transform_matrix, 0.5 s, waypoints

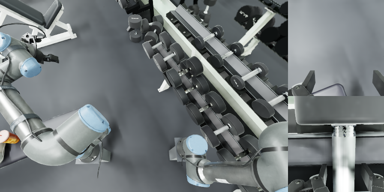R -155 -1053 796, 13 -29 -95, -91 -42 0, 56. L 469 518 920, 46 -1 -89, 3 -100 2, 87. Camera -123 -35 1574, 47 -1 -88, -2 -100 0
right matrix: 0.400 -0.907 0.130 -0.155 -0.861 -0.421 -0.286 -1.053 0.315 0.003 -0.949 0.796; gripper: 0.056
left matrix: 0.890 0.031 0.455 0.469 0.038 -0.999 -0.006 0.518 0.455 0.023 -0.890 0.920; gripper: 0.087

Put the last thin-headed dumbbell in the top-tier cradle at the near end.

right matrix: 0.403 -0.907 0.123 -0.166 -0.864 -0.422 -0.276 -1.028 0.303 0.005 -0.953 0.868
left matrix: 0.890 0.031 0.455 0.469 0.038 -0.999 -0.006 0.518 0.455 0.022 -0.890 0.920; gripper: 0.088
